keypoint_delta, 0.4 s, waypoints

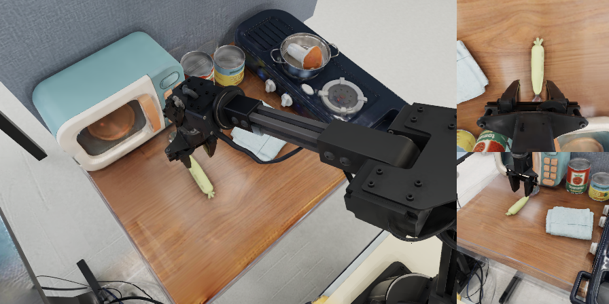R -51 483 246, -2 100 1, -85 -1 -53, 39. Camera 545, 1 89 46, 100 -1 0

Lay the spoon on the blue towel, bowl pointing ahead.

R493510493506500504498501499
